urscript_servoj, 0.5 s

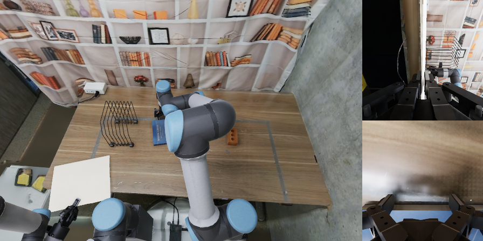R joints -162 -53 94 -131 -90 9, 581 77 15, 0 0 -100, 16 -99 0, 85. L joints -86 -49 131 -82 -157 90, 77 494 6, 95 -32 0, 0 0 100, 4. Camera -112 -31 1023, 56 1 -83, 1 -100 -1
servoj([-2.8282, -0.9260, 1.6358, -2.2800, -1.5688, 0.1524]) # right
rq_move(0) # right
servoj([-1.5010, -0.8507, 2.2862, -1.4382, -2.7442, 1.5715]) # left
rq_move(243) # left

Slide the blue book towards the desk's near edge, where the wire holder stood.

servoj([-2.7690, -1.0904, 1.9310, -2.4091, -1.5695, -0.1222]) # right
rq_move(255) # left
